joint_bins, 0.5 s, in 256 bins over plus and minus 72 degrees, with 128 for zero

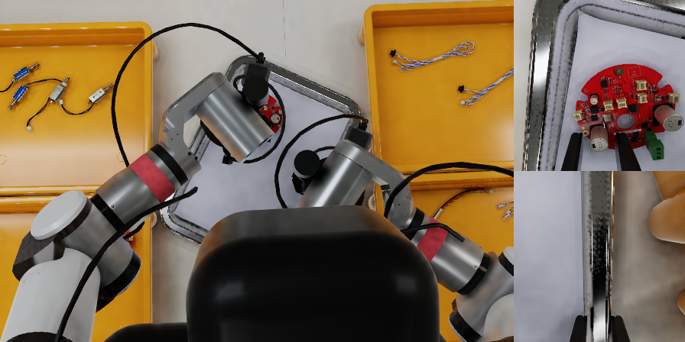R joints -38 -26 41 -102 -20 91 -8, 283 -122 29, 12 -7 -99, -47 -88 0, 19. L joints -61 18 -45 -66 30 76 55, 400 26 33, 34 -9 -94, -26 -96 0, 28. Camera 141 9 1105, 16 -1 -99, -4 -100 0

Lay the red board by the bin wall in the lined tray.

128 128 128 128 128 128 128 0 127 136 132 101 132 149 122 179
